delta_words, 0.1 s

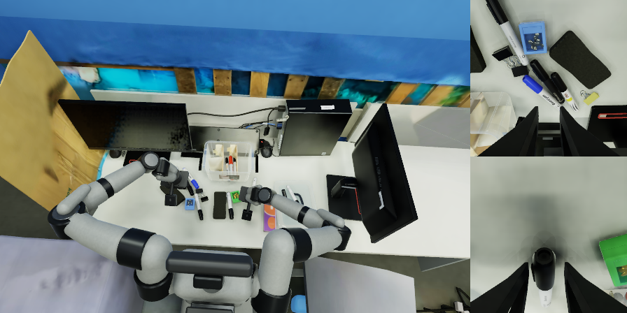R 97 1185 518, 8 94 34, -98 0 22, 32. L -217 1027 498, 2 99 14, -100 1 7, 19. Camera 1202, 2 85 53, 100 -2 0

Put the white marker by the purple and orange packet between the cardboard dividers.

R close 4 L right 0 close 1
